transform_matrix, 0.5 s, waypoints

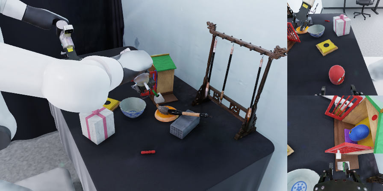R 586 -27 91, 45 54 -71, 88 -15 44, 31. L 354 289 88, 5 -79 -61, -100 -6 0, 68. Camera 178 -813 621, 38 75 -54, 90 -45 0
right matrix: -0.135 0.883 0.450 0.586 0.827 -0.150 0.542 -0.027 0.546 0.445 -0.710 0.091; gripper: 0.031
left matrix: 0.035 -0.998 0.049 0.354 -0.612 -0.060 -0.788 0.289 0.790 -0.002 -0.613 0.088; gripper: 0.068

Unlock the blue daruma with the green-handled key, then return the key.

right matrix: 0.088 0.834 0.545 0.597 0.995 -0.097 -0.013 -0.027 0.042 0.544 -0.838 0.099; gripper: 0.032
left matrix: 0.035 -0.998 0.050 0.354 -0.612 -0.061 -0.788 0.289 0.790 -0.003 -0.613 0.088; gripper: 0.069
